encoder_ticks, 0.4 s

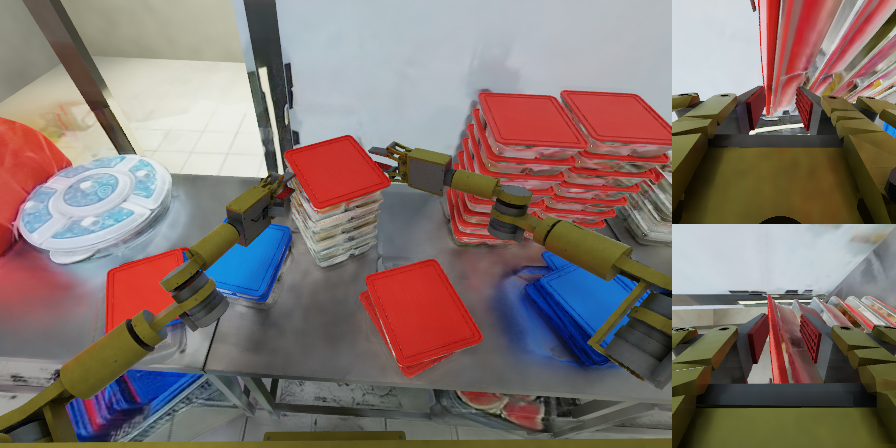R joints -52 77 -143 52 -40 21 -17, 755 -112 280, 62 76 -20, -13 -16 -98, 35. L joints -98 -86 140 -99 40 34 41, 655 113 278, 88 -42 -21, -20 9 -98, 35. Torso joints 359. Base. Head 0 49. Camera 64 0 810, 65 -1 -76, -1 -100 0
1460,2920,421,2639,1596,2290,1859,35,936,1068,3639,926,2506,2439,2510,35,359,0,0,2048,2048,2608

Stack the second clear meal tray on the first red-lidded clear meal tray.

1458,2921,404,2661,1590,2261,1875,28,923,1043,3641,955,2514,2439,2508,28,359,0,0,2048,2048,2607
